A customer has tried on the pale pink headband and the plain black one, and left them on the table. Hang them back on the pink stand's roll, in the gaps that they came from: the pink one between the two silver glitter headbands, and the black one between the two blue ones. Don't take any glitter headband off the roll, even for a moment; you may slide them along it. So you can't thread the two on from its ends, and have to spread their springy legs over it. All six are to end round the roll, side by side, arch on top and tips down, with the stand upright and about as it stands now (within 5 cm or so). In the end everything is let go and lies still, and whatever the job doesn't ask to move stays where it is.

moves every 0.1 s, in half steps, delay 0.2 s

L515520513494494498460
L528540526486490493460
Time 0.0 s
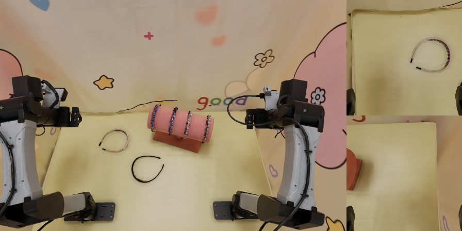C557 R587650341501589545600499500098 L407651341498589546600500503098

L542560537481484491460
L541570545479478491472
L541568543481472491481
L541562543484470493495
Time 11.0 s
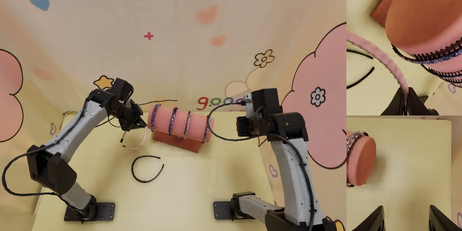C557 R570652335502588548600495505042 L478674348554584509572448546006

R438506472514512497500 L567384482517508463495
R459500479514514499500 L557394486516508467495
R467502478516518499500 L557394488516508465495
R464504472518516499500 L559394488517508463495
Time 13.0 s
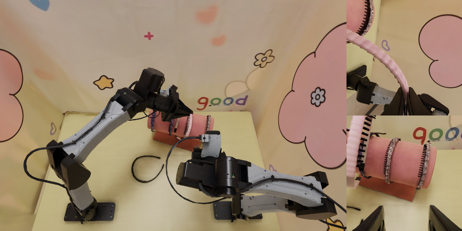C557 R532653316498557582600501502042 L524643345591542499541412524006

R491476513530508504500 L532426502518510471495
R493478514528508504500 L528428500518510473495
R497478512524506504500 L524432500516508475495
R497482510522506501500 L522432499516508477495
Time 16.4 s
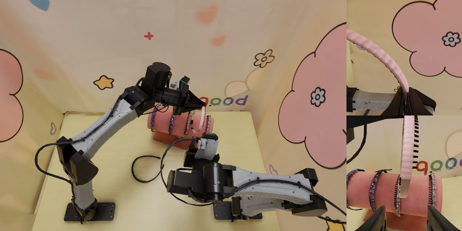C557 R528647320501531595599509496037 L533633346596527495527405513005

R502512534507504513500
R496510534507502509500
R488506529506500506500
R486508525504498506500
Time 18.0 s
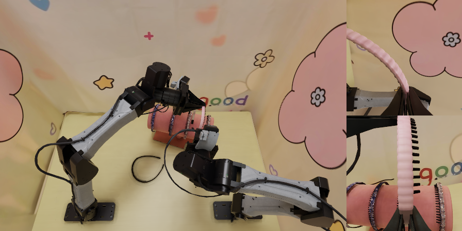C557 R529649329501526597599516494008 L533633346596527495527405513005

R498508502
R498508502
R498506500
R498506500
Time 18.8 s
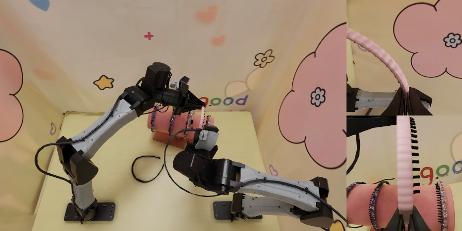C557 R528650330501526597598517494008 L533633346596528496528405513005

L502498498
L502498498
hold
L502498498
L502496498
R500512500492500495493 L504502500504506494495
R502520500486502495493 L506506502509510493495
R504534506476508492493 L508512505519516487495
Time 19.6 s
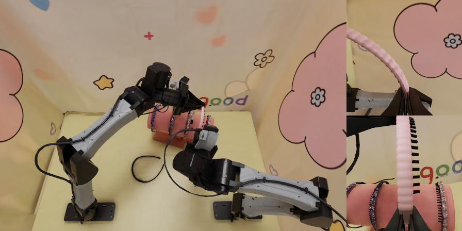C557 R528650330501526596598517494008 L533634346596528495528405513005

R503540510468510492493 L506514506527522484495
R505548512462512491493 L505520508533524480495
R507554511460512491493 L505522508536526476495
R510556507457512491493 L506520504536524474495
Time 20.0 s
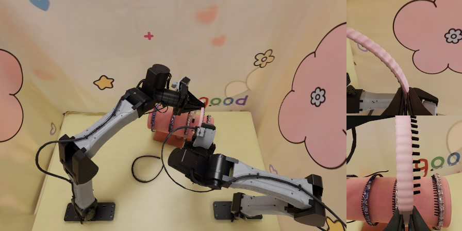C557 R528654332507536593598513488008 L533637348597524491524403506005

R510554505457512491493 L506516502538524472495
R510544503462510491493 L504508500536520472495
R510540501466508494493 L502510502530518476495
R506528494476504498493 L500504500521512483495
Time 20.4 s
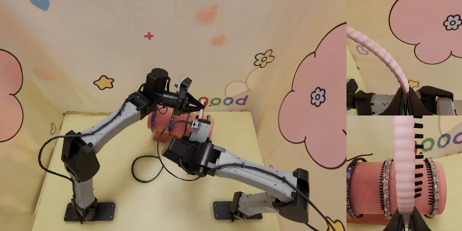C557 R529662335517551584598503479008 L533641349598515484513401489005

R501518492484502501493 L498498498513508491495
R497510490490498503493 L498494494508506495531
R493506489490498505493 L498492496508506497531
R495502492492498503493 L498494500508504497522
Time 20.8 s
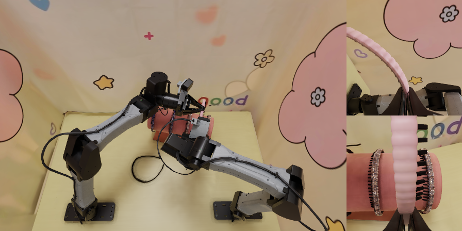C557 R531666336521558579597499475008 L534643349598509480506402482009

R498492498 L498502506
R498484502 L500506506
R498482504506500502493 L499506508
R498482504506500502493 L481504513
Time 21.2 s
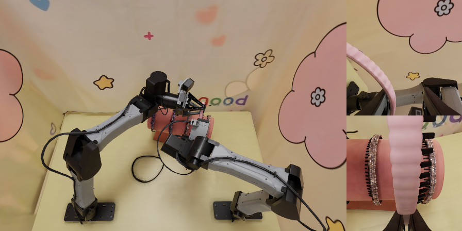C557 R530669334520564574597498475008 L534641347597507477502402480035

R498484504506500502493 L461502517
R498502496510500499493 L434496522
R499520490516500497493 L414488520
R501522492514500497493 L432488503
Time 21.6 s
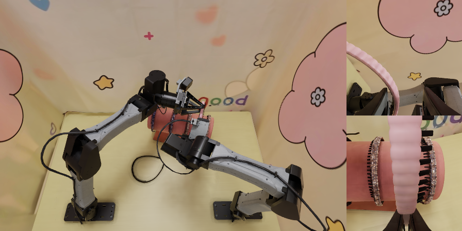C557 R530668334520563575597499475008 L532641349597507478502403477035

R501532492518500495493 L432482495
R500532498522502499493 L430484493494504504500
R500528498520502499493 L442494492492504503500
R500532502522502499493 L440490498494502504500
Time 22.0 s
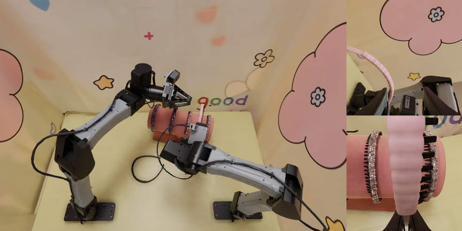C557 R530672332521559578597497476008 L521638354598507480502403475035

R498536504524502500493 L442486496494504502500
R501548508526500498493 L457488491494504502500
R501548512526500498493 L473488488
R497534514522500499493 L487488483
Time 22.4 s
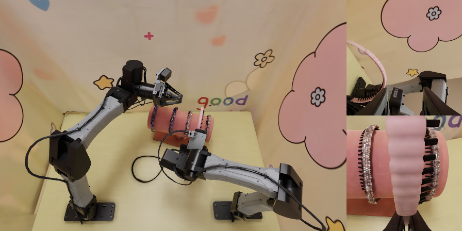C557 R530678332523552582597497475008 L512637356598507480503403477035

R493524516518500501493 L493488482
R495520516516498499493 L493488483
R499522514512498497493 L493490485
R501522512510500495493 L495490488
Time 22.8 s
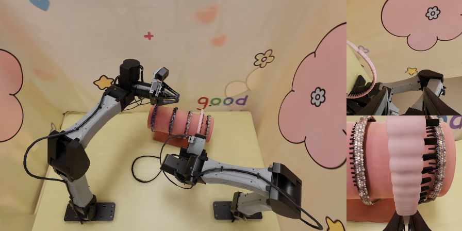C557 R531684333523546586597500475008 L511636356598507479503402478035

R501514514498500500493 L497496492
R507512518484500501493
R509514517472500504493 L500508502
R501512510461498509493 L502508502
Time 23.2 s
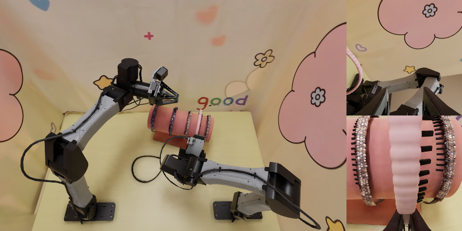C557 R530686335522544587597500475008 L510634354597507479502403478035

R494508502461494511493 L502508502
R494510494463494510493 L502508502
R497514488468492504493 L502508502
R497512486474494502493 L500508502
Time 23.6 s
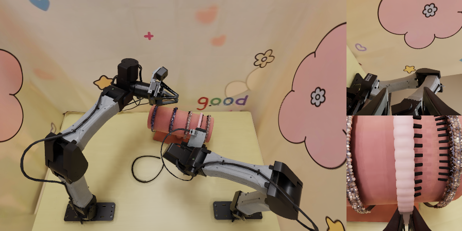C557 R531687338521560577596501473008 L510634354597507479502402478035

R497510488482494501493 L502506502
R499508490488496501493 L500506502
R499508492492496499493 L502504502
R498506494494496500493
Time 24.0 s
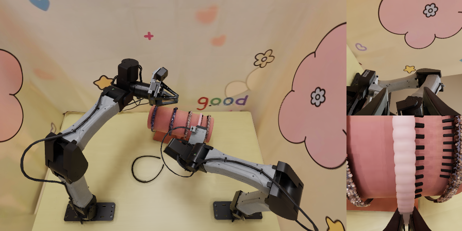C557 R531688337520566572597500474008 L510634354597507478502402478035

R498504496
hold
hold
hold
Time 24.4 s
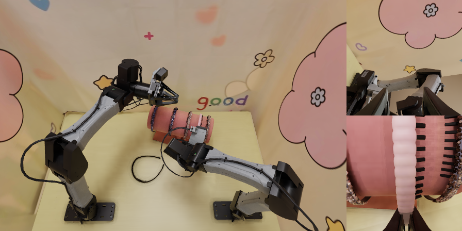C557 R531689336519568571597499475008 L510635354597507478502402479035

hold
hold
hold
R500498500502500502519
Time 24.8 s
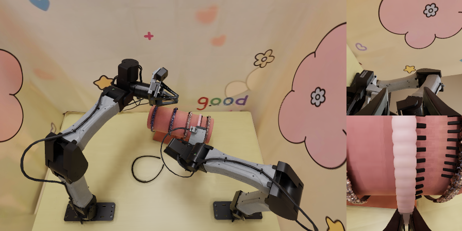C557 R531689336519569570597498476008 L510635354597507478502402479035

R500498500502500502519
R500498502502500502515
hold
hold
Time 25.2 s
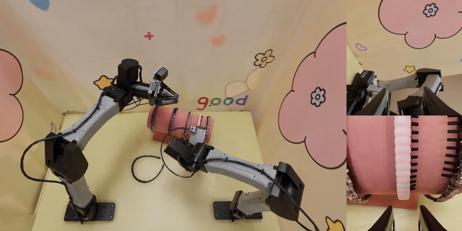C557 R531689336518569570597499476025 L510634354597507478502402478035

hold
R497484482 L493506512502492504507
R492466463 L487508519504484506507
R480452447492496497500 L478512529505476508500
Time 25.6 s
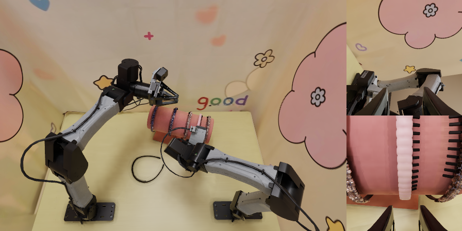C557 R530689336518569570597500476025 L510634354597507479502402478036

R466440440488492499500 L470510536507468511500
R475452448484494497500 L468504532507470511500
R465484456478492493500 L466492526511470511500
R450510465473492488500 L466486522513470509500
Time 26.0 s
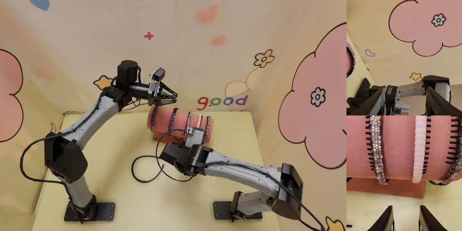C557 R525680329512570570598503481025 L508639359599511488509403479041

R428520467471488488500 L464488524513468511500
R446516474477490490500 L469488518511476509500
R446518474478490495500 L468490522511474509500
R439520476478490495500 L466494524511474509500
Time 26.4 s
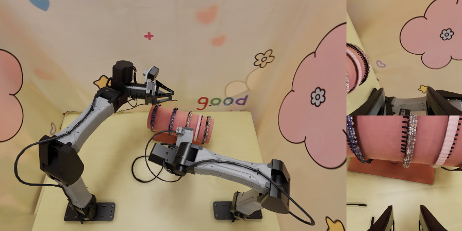C557 R515679325509577563599499486025 L504640363599517502516404477041

R419524477476486494500 L462494526511470511500
R437522480480488493500 L467488520511476509500
R441526478480488493500 L467486520511474509500
R437526478480486495500 L464488522513472511500
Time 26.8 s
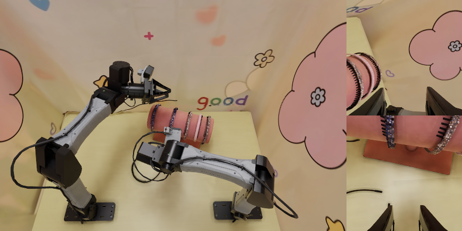C557 R504681323506582557600498491025 L501642367597521513524406477041

R419530477478484497500 L458492525513470513500
R439528478480486495500 L462488522511476509500
R439532478480486495505 L462490522511476509500
R435534476478484495505 L462492522511474511500
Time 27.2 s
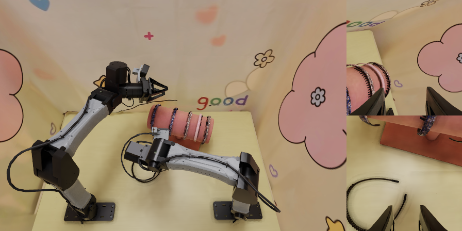C557 R493683322503587550600499497025 L498642370594525525531408477041

R420538475478482497500 L460490523513472513500
R441536476482484495500 L467484518511478509500
R446540472480484493500 L467482516511478509500
R440542472478482495500 L467486514509480509500
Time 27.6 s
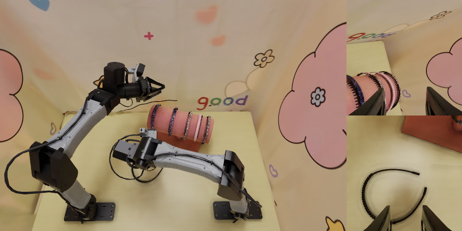C557 R482687321498590543600500504029 L494644374589529535538410478041

R422546473476480496500 L465488516509478509500
R444544472480484495500 L469486510510482507500
R452552471478484493500 L476484504508488505500
R456554469478484493500 L482478499508492503500
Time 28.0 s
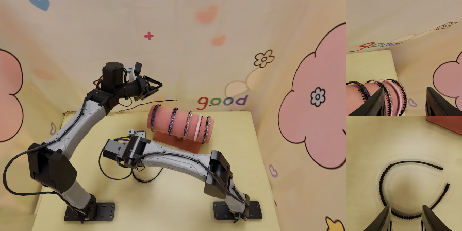C557 R471691319494593536599502511029 L491645377585531543543412480041

R450554473478482495500 L484476497508494503500
R458556473480484493500 L484476497508496501500
R476544474485488491500 L486476495508496501500
R487542479485490489500 L488478495508498501500
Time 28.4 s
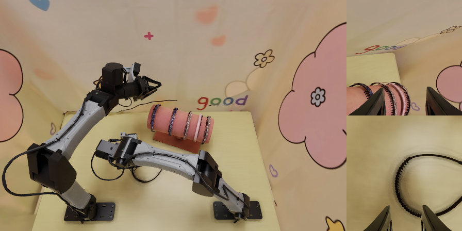C557 R463696317491596528598504517029 L490645378583532546545413481041

R493540480487492489500 L492486495
R497544482487492487500 L496498500
R499546484487494487500 L500506502
R501544486489494487500 L500508502
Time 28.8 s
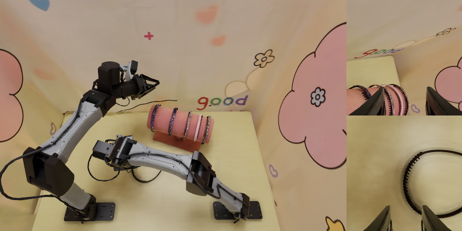C557 R460700316492597522598503521029 L488641377582530548545414477041

R501540488489496489500 L502508502
R501538488489496489500 L502506502
R501536488491496489500 L502506502
R503532488491496489500 L502506502
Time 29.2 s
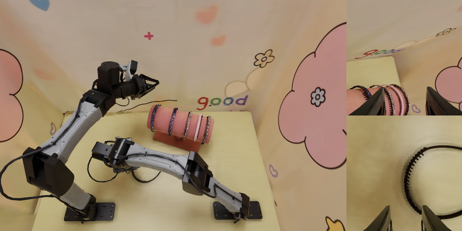C557 R459704315494598519597502523029 L488641377582530548545414477041

R507530488493496489500 L502506502
R507524490495498492500 L502506502
R507522490495498492500 L502506502
R507522492495498492500 L502504502
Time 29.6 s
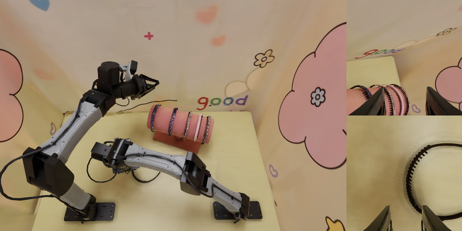C557 R458705314494598517597501524029 L488642377582530548545414477041

R507522492495498492500 L502504502
R505520492494500494500 L502504502
R504514494 L502504502
R502506496 L502504502
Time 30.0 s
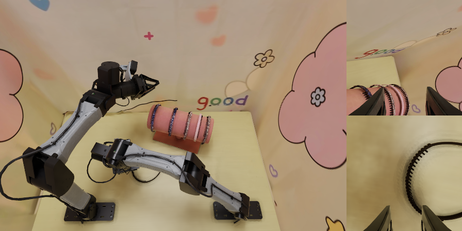C557 R459707314496599516597500525029 L488642377582530548545414477041

L502504502
hold
hold
hold
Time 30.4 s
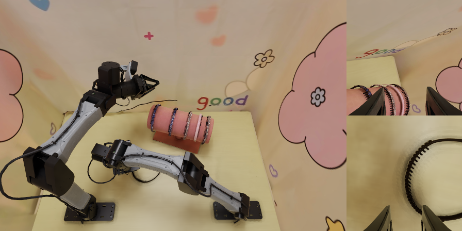C557 R459708313497599514597499525029 L488642377582531548545414478041

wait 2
R504510496502498500500
R508520495502496500500
R509530493502494500500
R498518498503492508500
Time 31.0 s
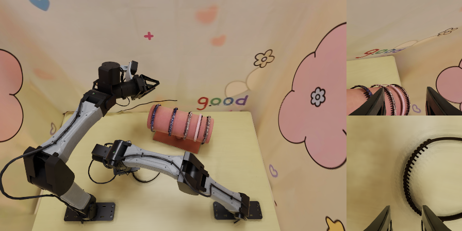C557 R460711313500599514597497525029 L488642377582531548545414478041

R486510503505488514500
R482506505505488516500
R478500507505490516500
R478500507505492514500
